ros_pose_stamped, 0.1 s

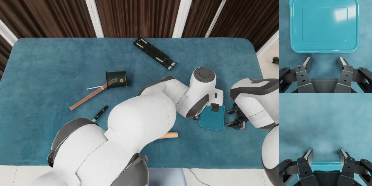R 454 -461 17, 4 20 -98, -97 25 1, 53. L 496 -305 17, -6 -19 -98, -97 26 1, 53. Camera 212 -21 868, 41 -1 -91, -2 -100 0
right_pose: {position: {x: 0.4542, y: -0.4610, z: 0.0168}, orientation: {x: -0.607, y: 0.788, z: 0.066, w: 0.077}}
right_gripper: {position: 0.0533}
left_pose: {position: {x: 0.4957, y: -0.3045, z: 0.0170}, orientation: {x: 0.606, y: -0.789, z: 0.060, w: 0.082}}
left_gripper: {position: 0.0533}

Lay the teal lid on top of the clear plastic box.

right_pose: {position: {x: 0.4583, y: -0.4570, z: 0.0148}, orientation: {x: -0.610, y: 0.786, z: 0.064, w: 0.081}}
right_gripper: {position: 0.0535}
left_pose: {position: {x: 0.4931, y: -0.3109, z: 0.0190}, orientation: {x: 0.608, y: -0.787, z: 0.060, w: 0.084}}
left_gripper: {position: 0.0535}
